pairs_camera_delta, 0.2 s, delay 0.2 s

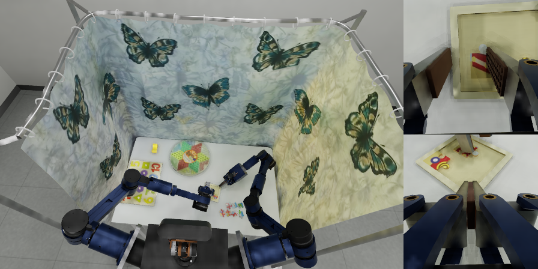R 128 324 1440, -70 63 33, -44 -75 50, 0. L 29 356 1417, 2 24 97, 97 23 -8, 38. Camera 1390, 2 -57 -82

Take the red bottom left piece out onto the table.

R: position x=+1 y=+3 z=+0 rotation rx=-0.3 ry=+0.4 rz=-0.5 | L: position x=+8 y=-5 z=+1 rotation rx=-0.5 ry=+0.2 rz=+0.2 grip=+1
